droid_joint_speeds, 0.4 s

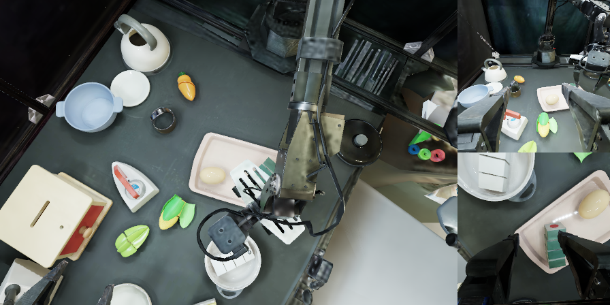R joints 20 16 3 -9 64 47, -131 -42 105, 10 14 -98, 92 -38 4, 49. L joints 8 -52 74 5 -21 -4, 37 178 260, 10 -99 -2, -99 -10 1, 68. Camera -101 10 698, 11 -20 -97, -87 -49 0

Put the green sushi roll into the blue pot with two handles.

[0.01, -0.30, 0.45, 0.05, -0.12, -0.14, 0.28, 0.00, 0.00, 0.00, 0.00, 0.00, 0.00, 0.00]
